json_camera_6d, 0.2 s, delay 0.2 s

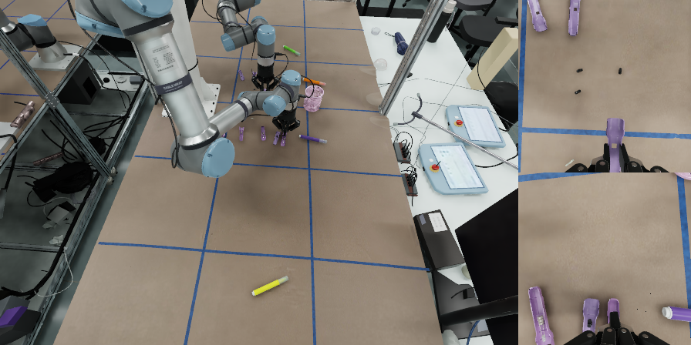R 123 -189 1317, -1 57 82, 98 16 -10, 1. L 29 -406 1399, 0 56 83, 100 7 -4, 16. Camera 1005, 1 -56 -83
{"right": {"position": [0.123, -0.189, 1.317], "rotation": [0.188, -0.809, 0.557, 0.982, 0.159, -0.102], "gripper": 0.001}, "left": {"position": [0.029, -0.406, 1.399], "rotation": [0.080, -0.825, 0.560, 0.997, 0.068, -0.042], "gripper": 0.016}}

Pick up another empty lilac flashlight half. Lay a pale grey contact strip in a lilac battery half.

{"right": {"position": [0.123, -0.190, 1.318], "rotation": [0.189, -0.824, 0.534, 0.982, 0.160, -0.100], "gripper": 0.017}, "left": {"position": [0.029, -0.406, 1.399], "rotation": [0.079, -0.824, 0.561, 0.997, 0.067, -0.041], "gripper": 0.000}}
